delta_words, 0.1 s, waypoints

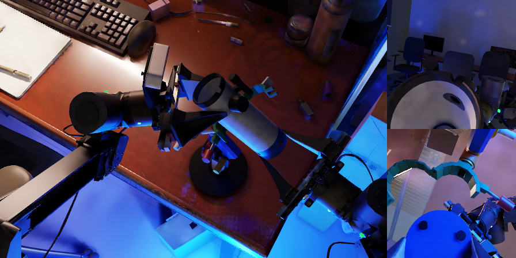R 121 631 308, -73 -1 69, -64 39 -67, 56. L 24 533 340, 97 -25 -5, -10 -17 -98, 56. Camera 879, -3 88 48, 100 3 0

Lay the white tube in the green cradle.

R left 3 up 3 near 1 ccw 1 close 40 L right 1 down 1 near 1 cw 1 tipleft 1 close 40
